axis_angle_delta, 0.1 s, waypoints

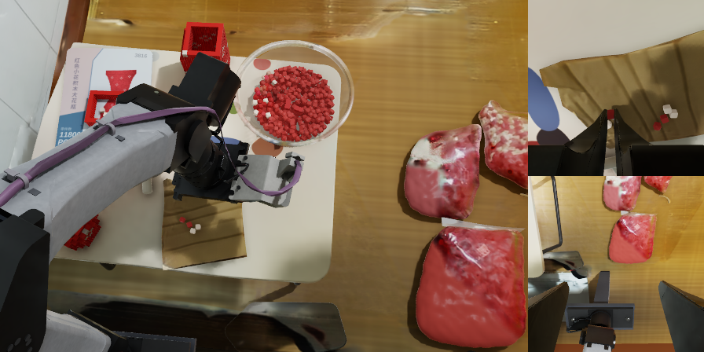R 273 -273 323, 47 0 -88, 1 -100 1, 87. L 253 123 31, -2 -25 -97, -99 12 -1, 6. Camera 50 -4 737, 30 7 -95, 8 -100 -4

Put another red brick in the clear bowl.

right position: 0.0 0.0 0.0; rotation: -0.16 -0.95 0.28 0.1; gripper: 8.7
left position: 4.2 -3.0 6.2; rotation: -0.15 -0.20 0.97 10.7; gripper: 0.1
